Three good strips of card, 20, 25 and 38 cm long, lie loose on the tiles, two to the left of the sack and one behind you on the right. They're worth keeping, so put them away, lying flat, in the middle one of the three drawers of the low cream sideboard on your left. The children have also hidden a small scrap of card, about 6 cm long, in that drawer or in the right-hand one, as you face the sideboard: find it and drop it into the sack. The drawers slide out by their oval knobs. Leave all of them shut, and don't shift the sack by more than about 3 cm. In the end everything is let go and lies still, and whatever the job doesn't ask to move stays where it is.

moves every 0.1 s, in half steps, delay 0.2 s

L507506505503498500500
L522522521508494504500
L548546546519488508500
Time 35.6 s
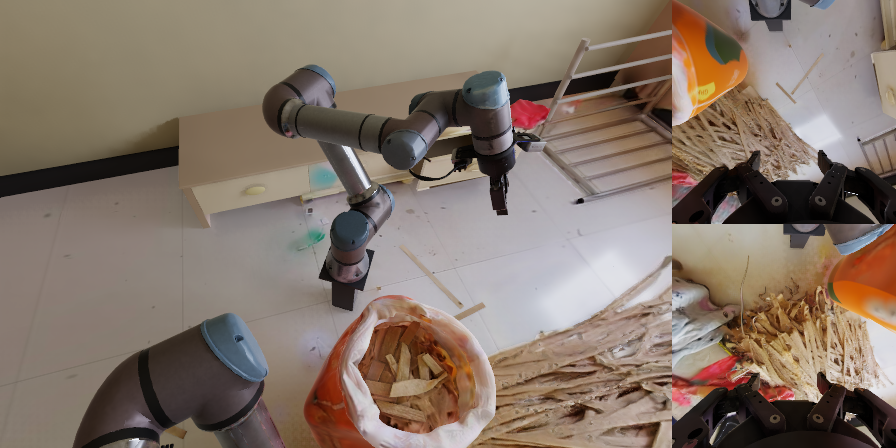C554 R538663166548587486527501596088 L603664380544588485533500595087

L575580583530480514500
L600614625543472521500
L613648674554464531500
L590624648544470526500
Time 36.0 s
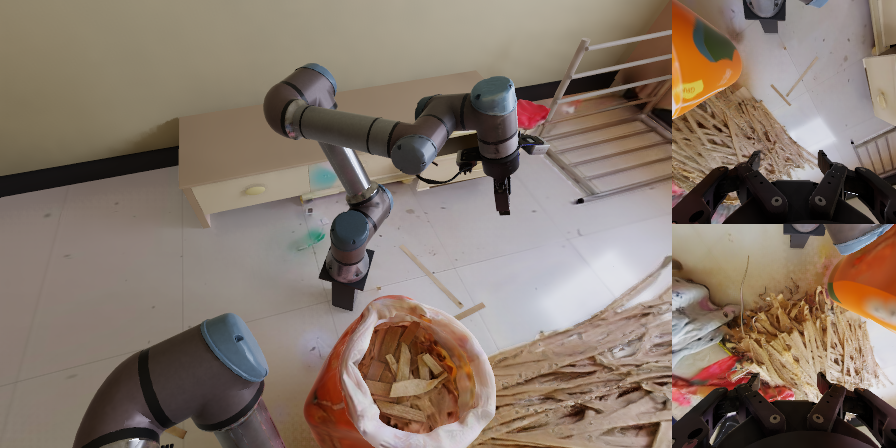C554 R538663166548587486527501596088 L608669384542590493528495596087

L586650691551468534500
L572674733554466544500
L551644696543472537500
L532676745548470549500
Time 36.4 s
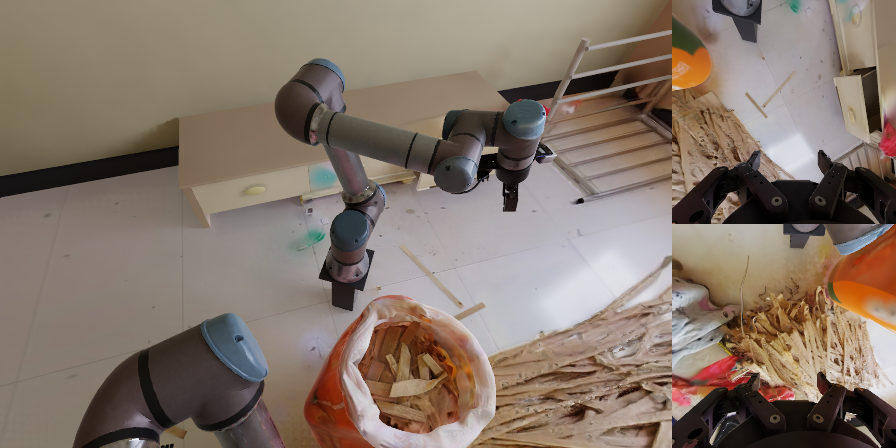C554 R538663166548587486527501596088 L620686403530594517517478596087

L515632686535478536500
L490666738539474551500
L484628683529480538500
L450668737534476555500
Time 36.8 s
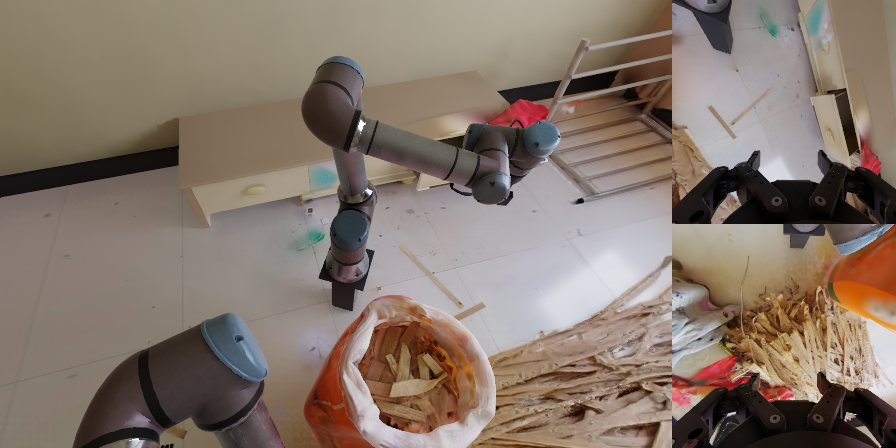C554 R538663166548587486527501596088 L625703427513593535511463592087

L453632683525482544500
L412670734528478560500
L425632680519482546500
L377668722519478562500
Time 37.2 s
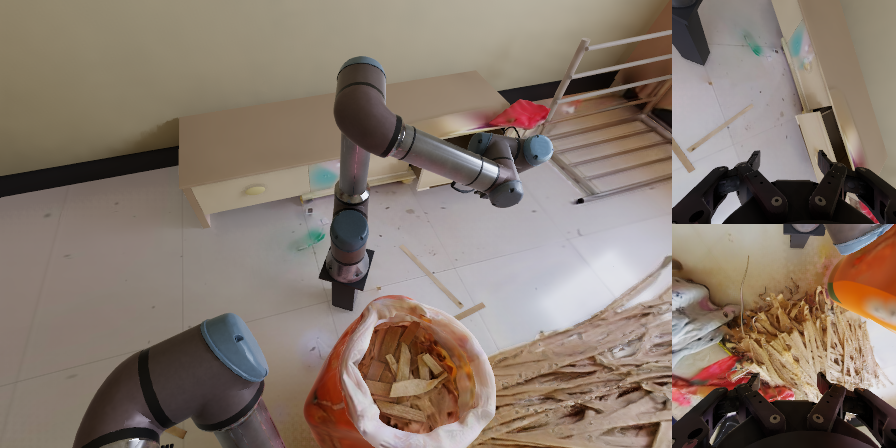C554 R538663166548587486527501596088 L622722455489587549511452587087

L398630669514484548500
L346662703512480562500
L375624654508486548500
L324654677505484560500
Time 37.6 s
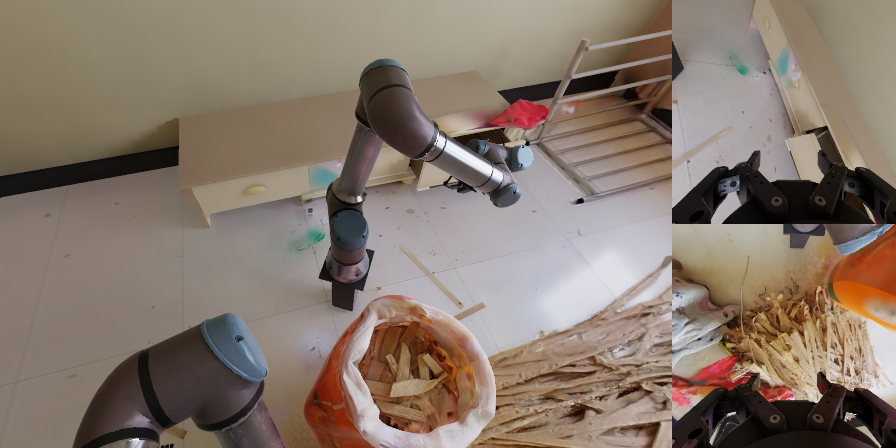C554 R538663166548587486527501596088 L612738476469578554515448584087

L360618632504488546500
L310644647500486557500
L350610607499488542500
L306630614495486553500
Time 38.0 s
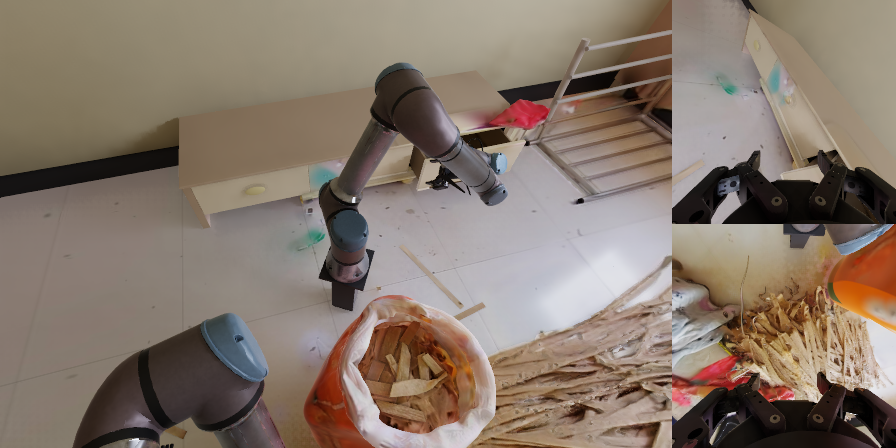C554 R538663166548587486527501596088 L592757498447566554522449584087

L277642610490486557500
L314614585490488547500
L300618575487488547500
L306610560485488545500
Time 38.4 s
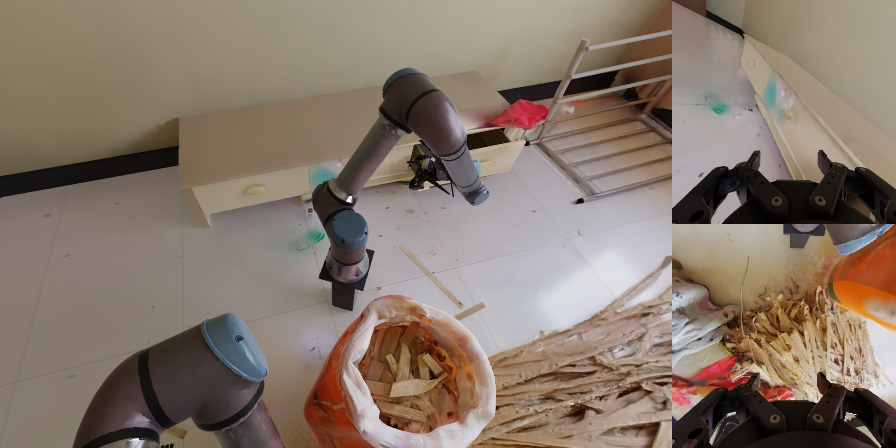C554 R538663166548587486527501596088 L571772513431553549527456586087

L321600546484490541500
L353580532487492531500
L400554520491496520500
L442532511494498512500
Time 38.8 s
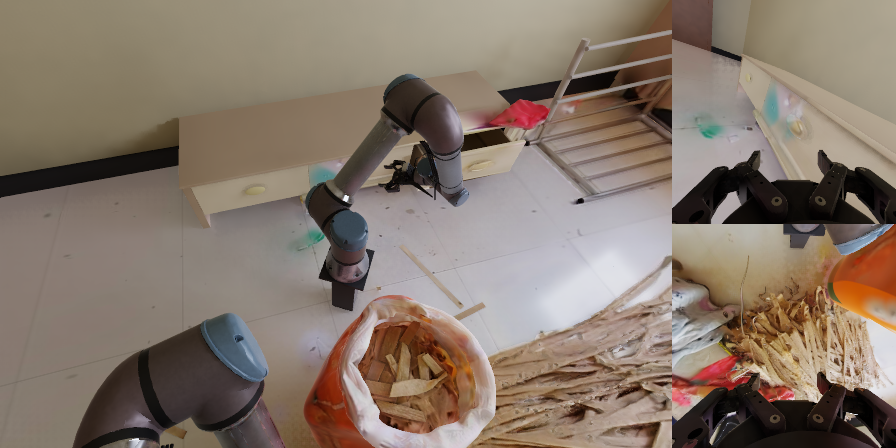C554 R538663166548587486527501596088 L548785520420542543530466589087

L468518505498498507500
L484508503
L491504502
L496502501
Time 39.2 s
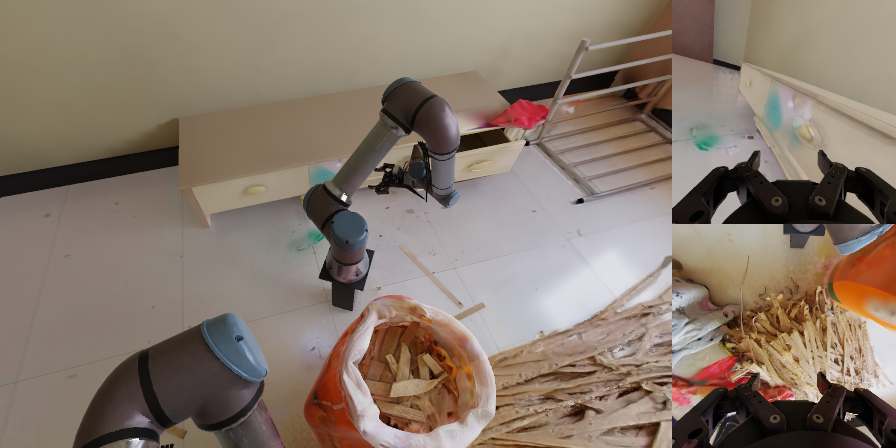C554 R538663166548587486527501596088 L539790522417538541531471591087

hold
hold
hold
hold
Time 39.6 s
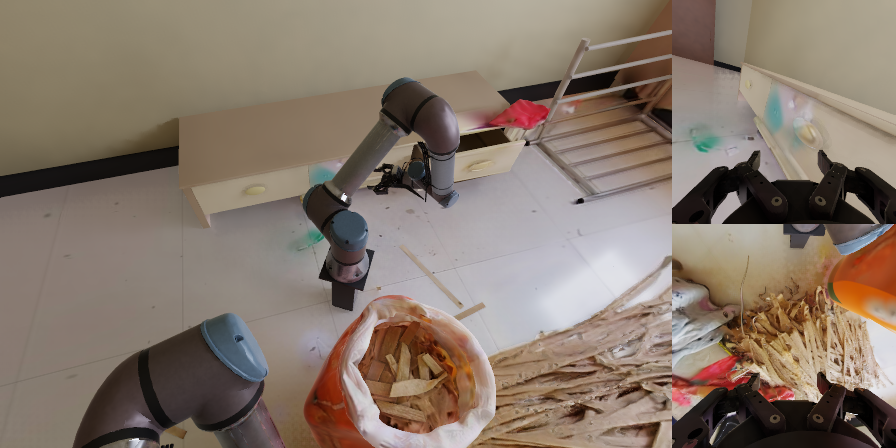C554 R538663166548587486527501596088 L538791522416537540531471591087

hold
L499498511497498503500
L496496524494494505500
L494494533491492508500
L490494539491490508500
L483496540492492506500
L478498539495494504500
L475498539497496503500
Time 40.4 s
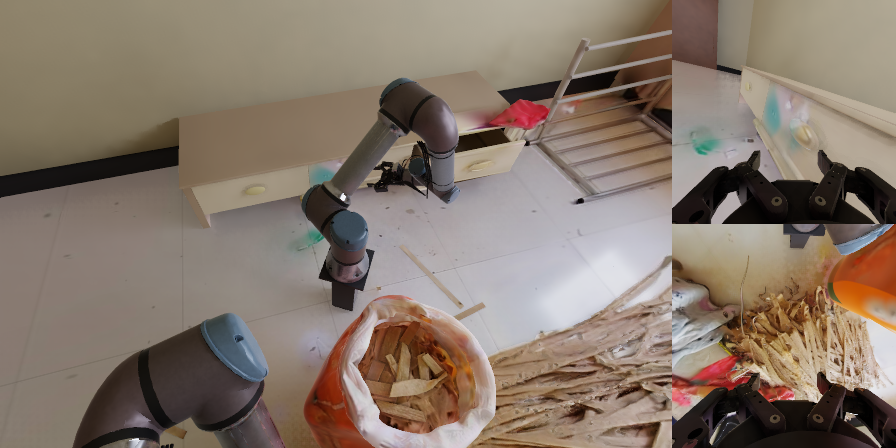C554 R538663166548587486527501596088 L537790526414536537529474592087

L470498530
L470500520
L470500511
L474500503
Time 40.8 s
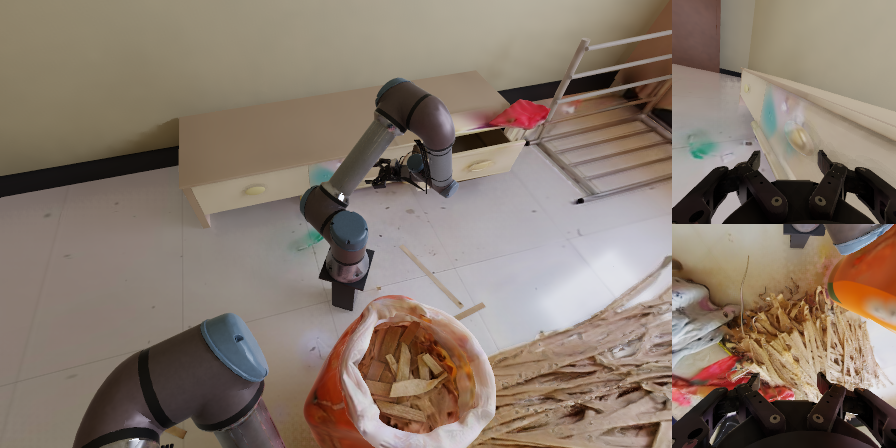C554 R538663166548587486527501596088 L534790530413535534527476593087

L477500498
L483500495
L491498492
L497496490
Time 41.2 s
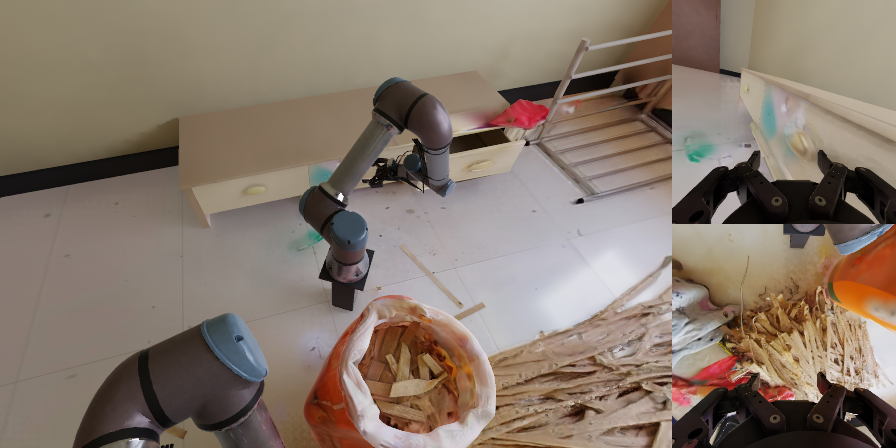C554 R538663166548587486527501596088 L531790531413535534527477593087

L502496480
L506498472
L509498464
L511498457
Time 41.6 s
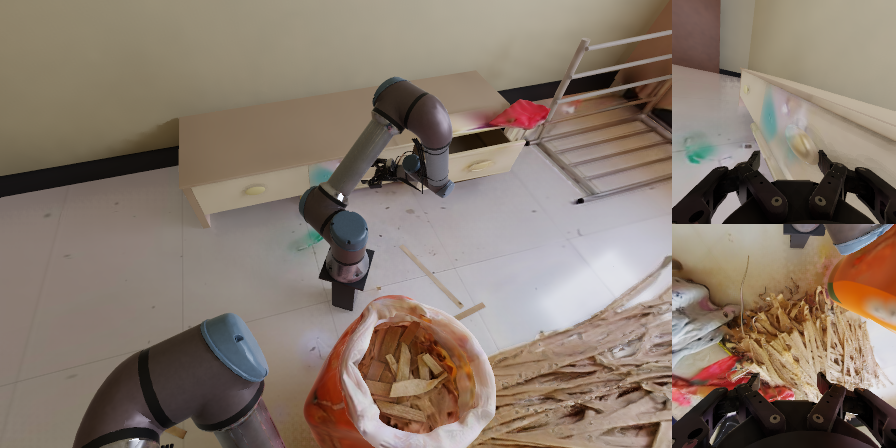C554 R538663166548587486527501596088 L530790530413535534527476593088

L512498454
L512498451
L514498450
L514498450
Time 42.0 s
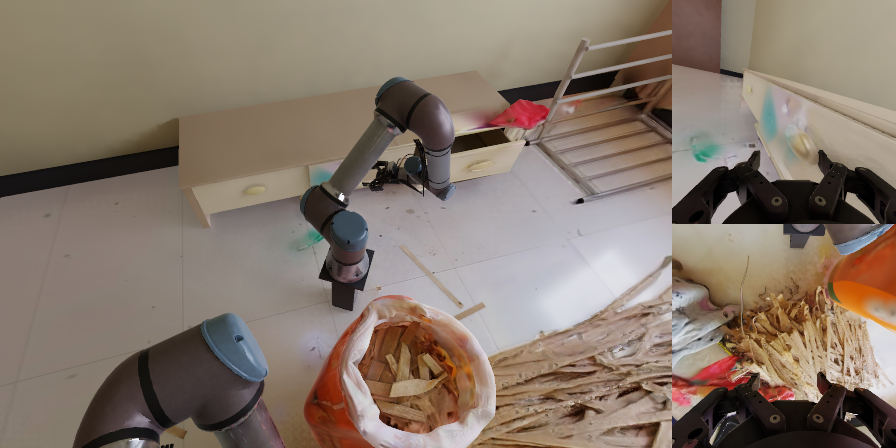C554 R538663166548587486527501596088 L531790526413535534527476593088

L512498449
L512498454
L512498454
L512498454
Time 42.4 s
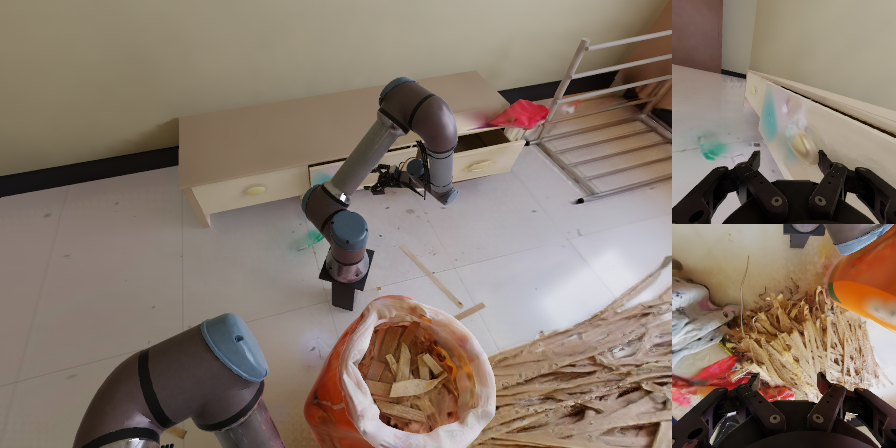C554 R538663166548587486527501596088 L533790520413535534527476593088

L513498453
L512498451
L514498450
L514498450
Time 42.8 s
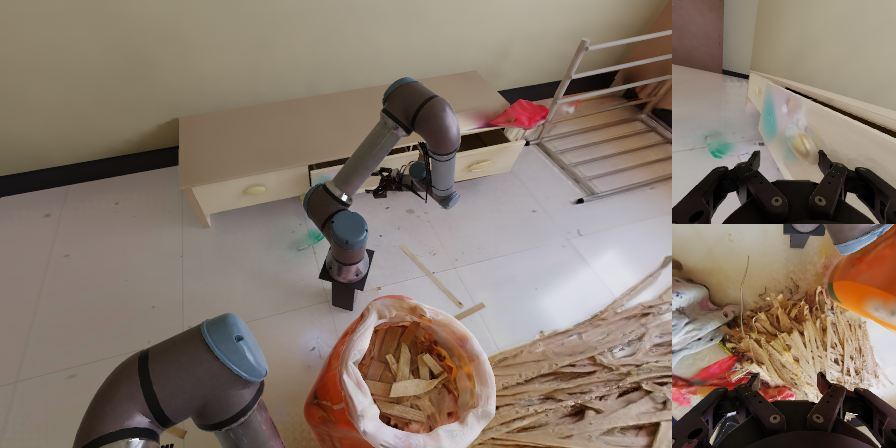C554 R538663166548587486527501596088 L535790515413535534527476593088

L514498450
L512498454
L512498454
L512498454
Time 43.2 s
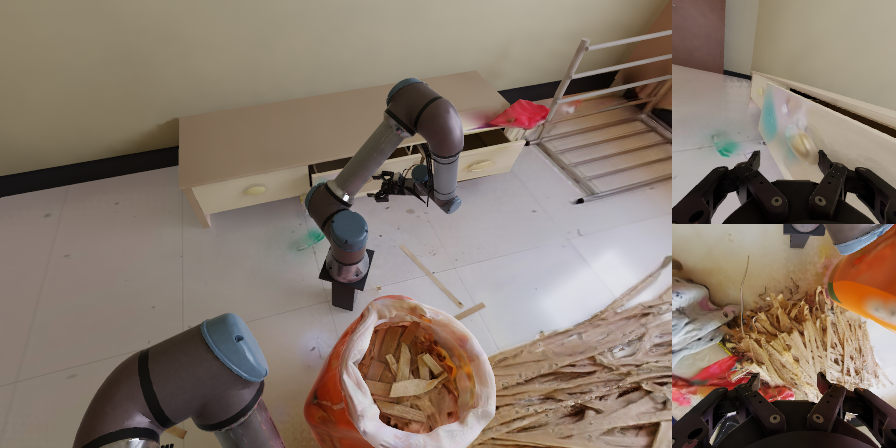C554 R538663166548587486527501596088 L536790509413535534527476593088

L513498453
L512498451
L514498450
L514498450
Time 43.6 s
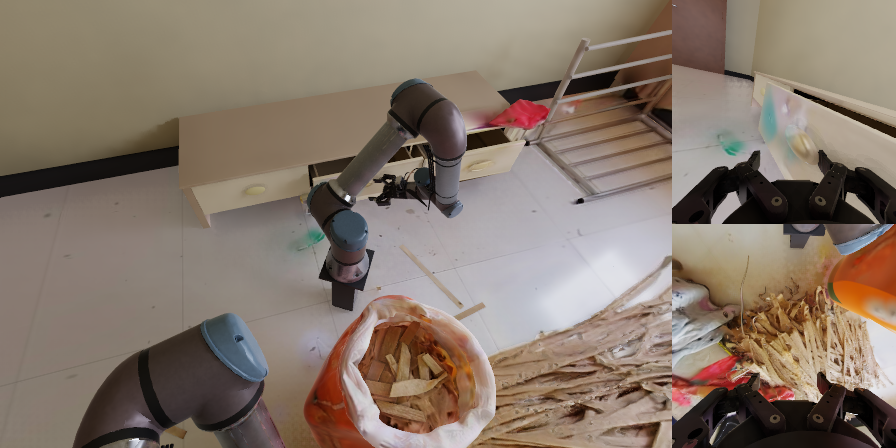C554 R538663166548587486527501596088 L537790504413535534527476593088

L514498450
L512498454
L512498454
L512498454
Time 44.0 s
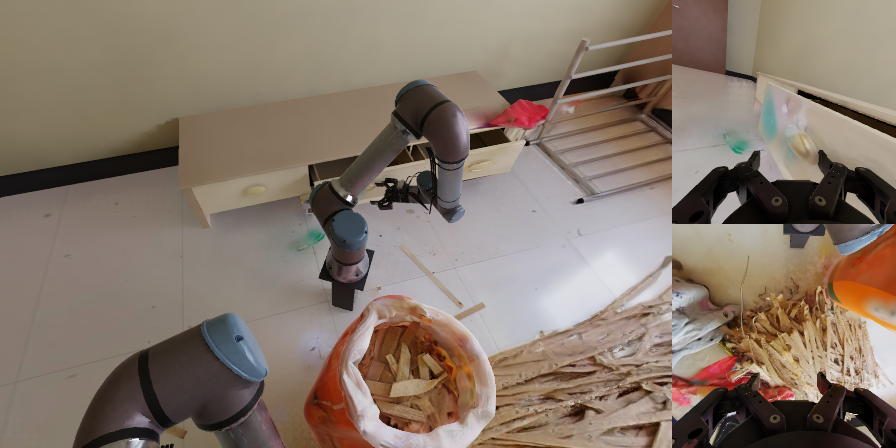C554 R538663166548587486527501596088 L539790498413535534527476593088

L513498453
L512498451
L514498450
L514498450
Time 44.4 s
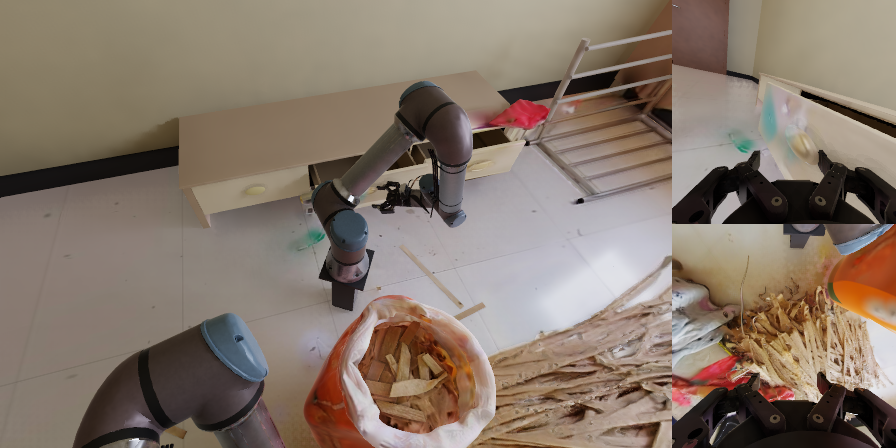C554 R538663166548587486527501596088 L540790493413535534527476593088

L514498450
L513498456
L513498456
L512500454
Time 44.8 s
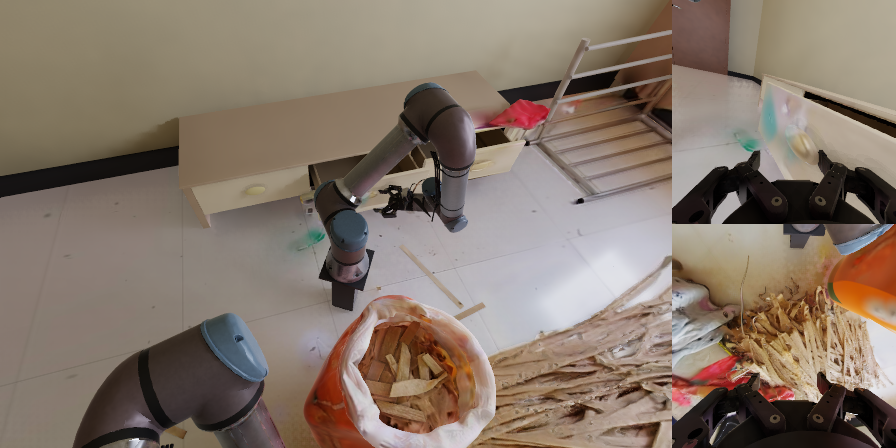C554 R538663166548587486527501596088 L542790487413535534527476593088

L512500454
L512500451
L514498450
L514498450
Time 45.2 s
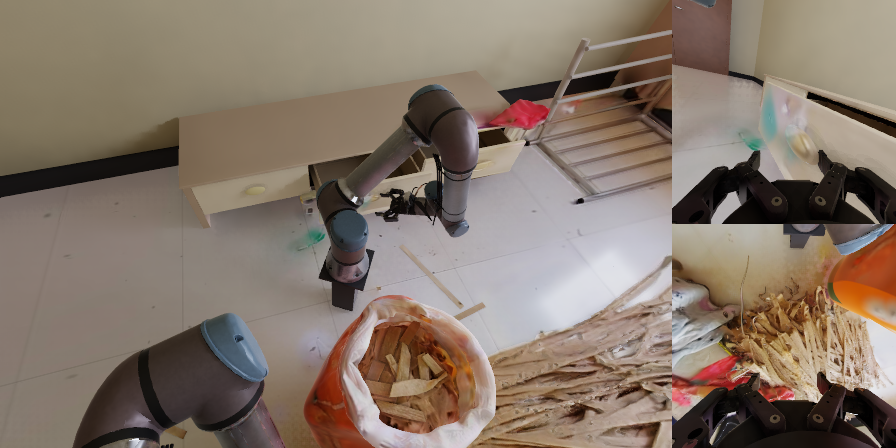C554 R538663166548587486527501596088 L543790482413535534527476593088

L514498450
L512498454
L510498461
L508498468
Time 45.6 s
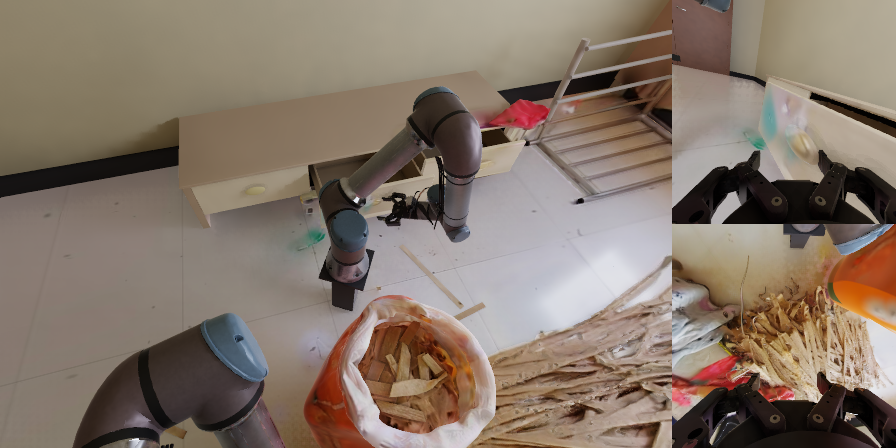C554 R538663166548587486527501596088 L545790476413535534527476593088

L511498478
L514498486
L525484493
L536470494
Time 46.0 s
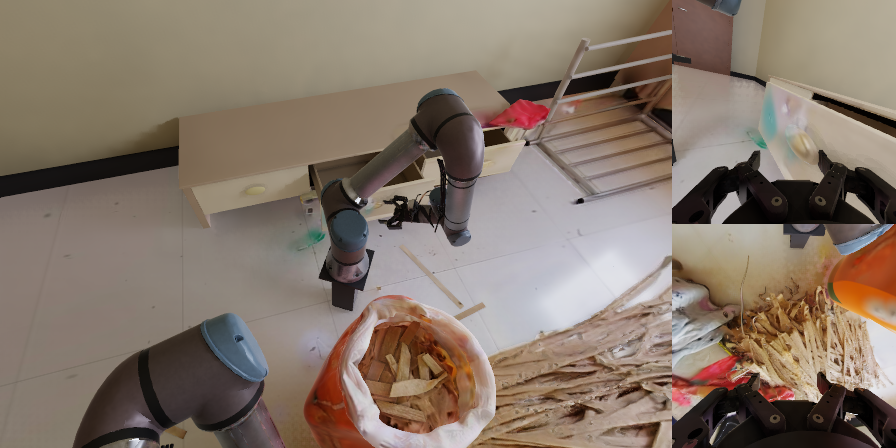C554 R538663166548587486527501596088 L546790473413535534527476593088

L538448492499498483500
L534428491498496466500
L525416487496494451480
L519410485493492441480
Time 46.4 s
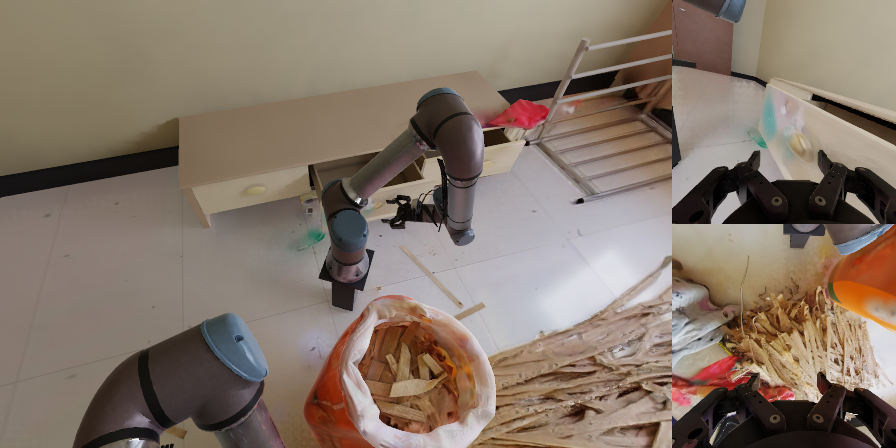C554 R538663166548587486527501596088 L549787471413537534526476593088

L511410486492490437461
L510410487491488435461
L509410498490486434460
L510412510490486434461
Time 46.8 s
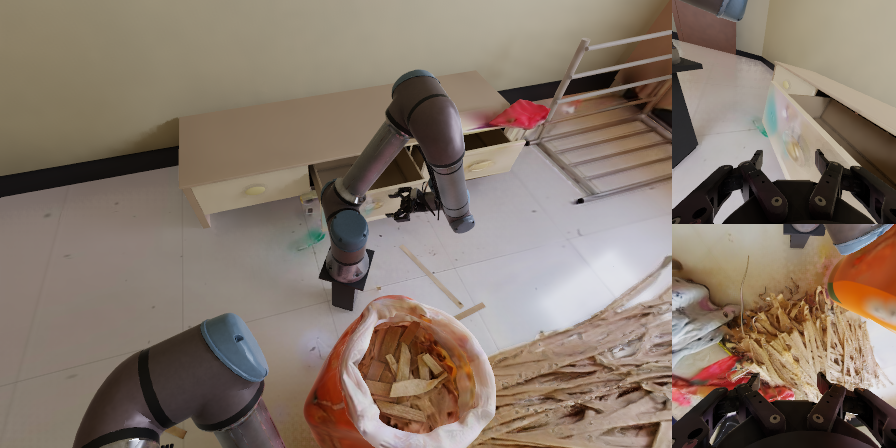C554 R538663166548587486527501596088 L552776470423556530518473595074

L512414531490484434468
L514416548490484434481
L516418567487484433483
L517418581487484433493
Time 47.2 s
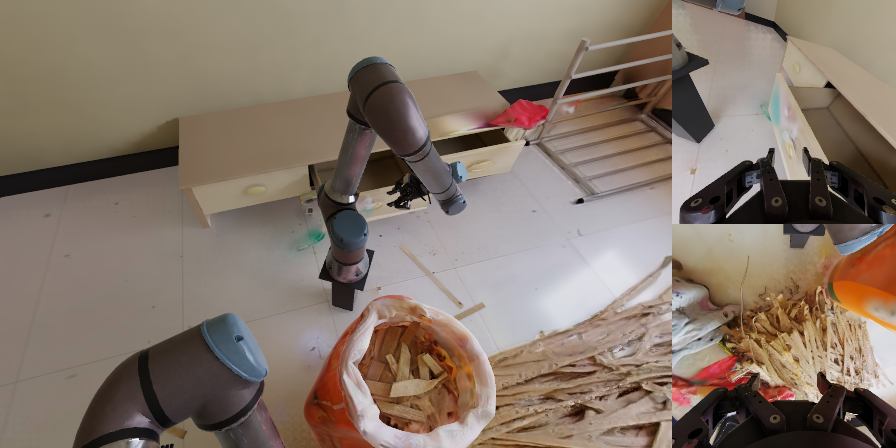C554 R538663166548587486527501596088 L553767470437574524506474596046

L519420590485482435500
L520418597485482435500
L521418602484480436500
L521416602484480436500
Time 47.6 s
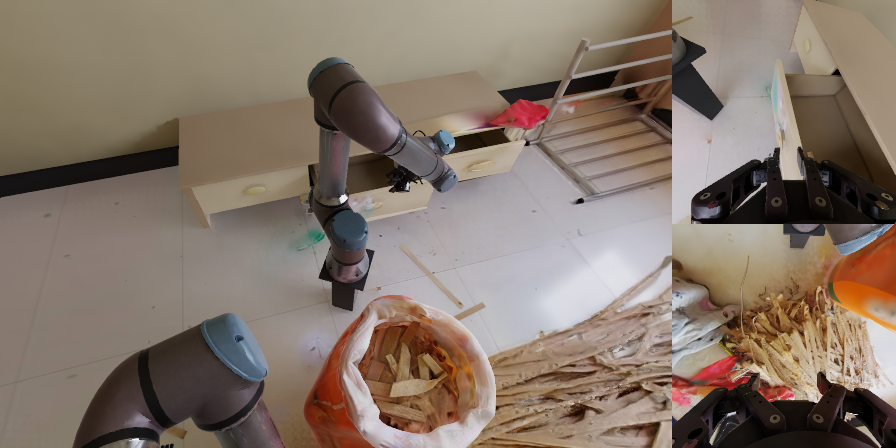C554 R538663166548587486527501596088 L555757479461591514491481598029

L520420597483482439500
L519424593484482443500
L516442570489488458500
L511460548492492471500
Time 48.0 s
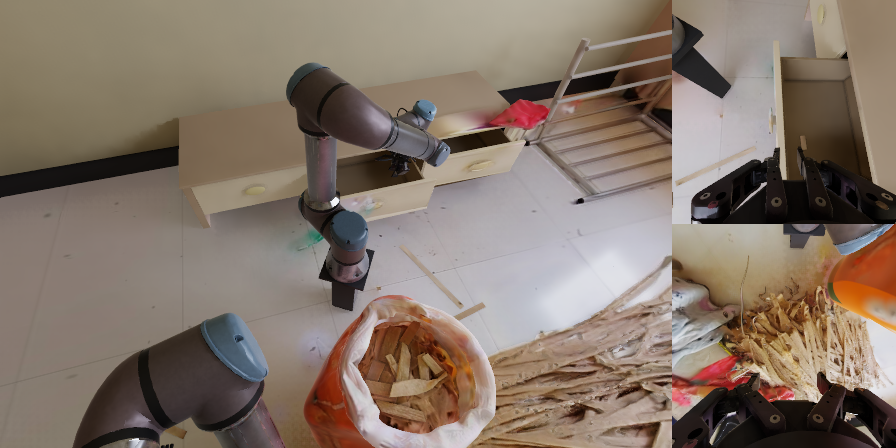C554 R538663166548587486527501596088 L558748491485599505479492597029

L506478526495496484500
L503488513498498491500
L502494506
L501496504
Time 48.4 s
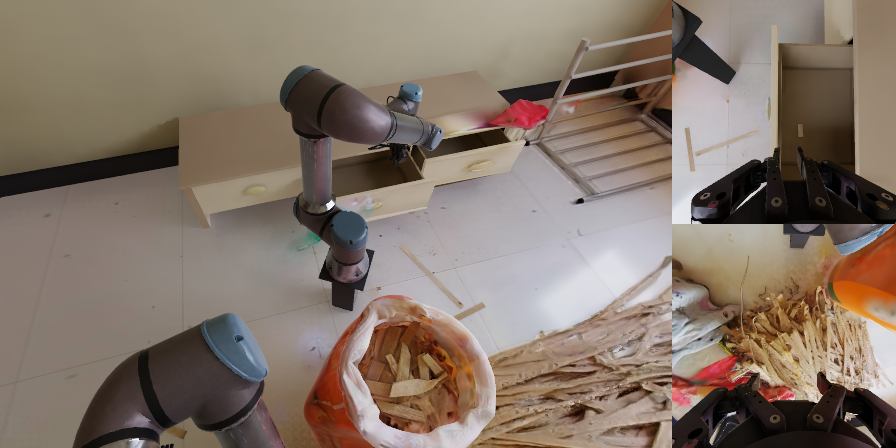C554 R538663166548587486527501596088 L559742498499600500474499597029

hold
hold
hold
hold
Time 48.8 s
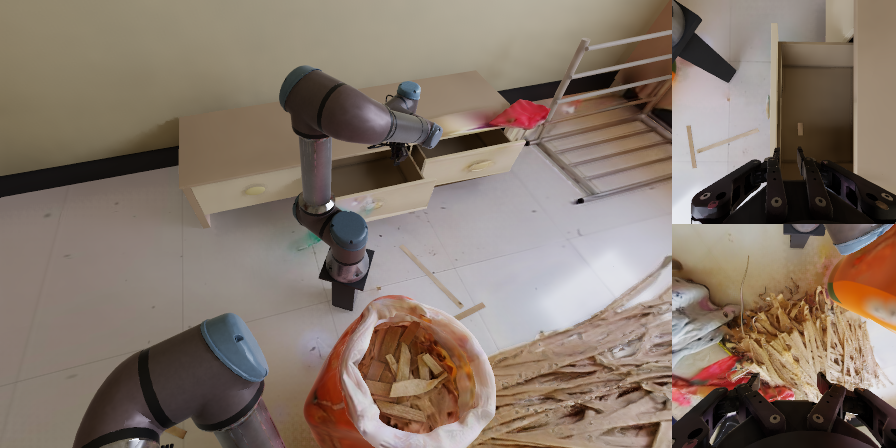C554 R538663166548587486527501596088 L560742499500600500474500596029

hold
L504512505
L515544524
L525592549500502500500
L535648575500504500500
L537702593
L531746598500506500500
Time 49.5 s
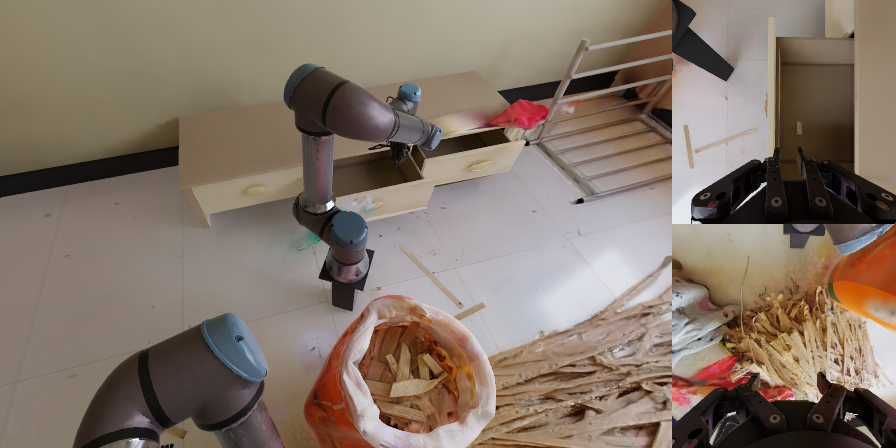C554 R538663166548587486527501596088 L561746501500600500474500597029

L521704576
L510718566500506500500
L499716552
L490710542500506500500
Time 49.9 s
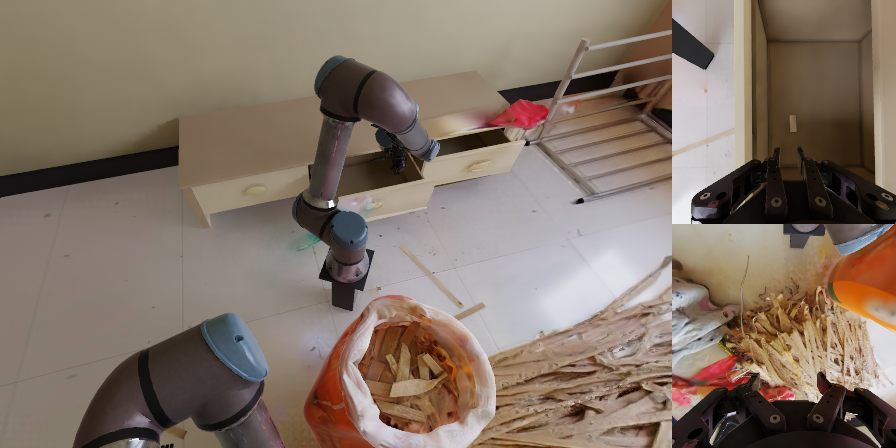C554 R538663166548587486527501596088 L565771512500600500476500597029

L488676530
L488624517
L492576509
L494540505
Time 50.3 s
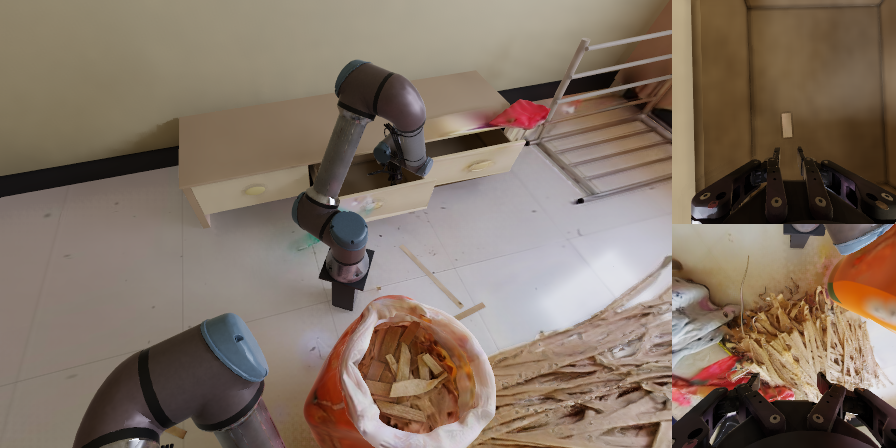C554 R538663166548587486527501596088 L565795518500600500478500598029

L496520501
L497510500
L497504500
hold
